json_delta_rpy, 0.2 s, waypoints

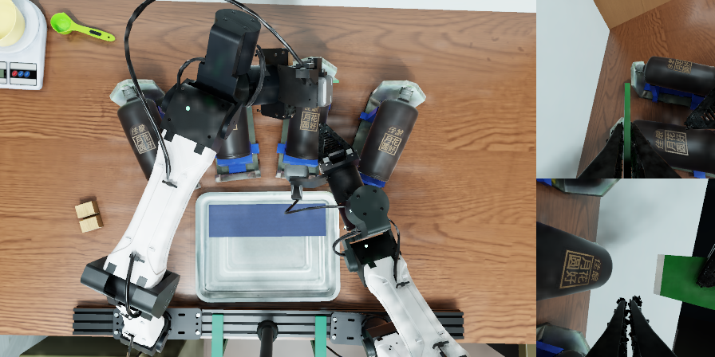R 425 -97 194, 92 34 -22, 16 19 97, 0. L 490 -68 276, 26 -82 -51, -92 -5 -38, 4. Camera 301 6 851, 4 0 -100, 3 -100 0

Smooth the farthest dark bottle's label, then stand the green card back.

{"right": {"position": {"x": -23.7, "y": -65.4, "z": -3.1}, "rotation": {"roll": -2.5, "pitch": 1.2, "yaw": -1.5}}, "left": {"position": {"x": -35.2, "y": -56.4, "z": -17.2}, "rotation": {"roll": 0.4, "pitch": 1.0, "yaw": -0.5}, "grip": 0.00}}
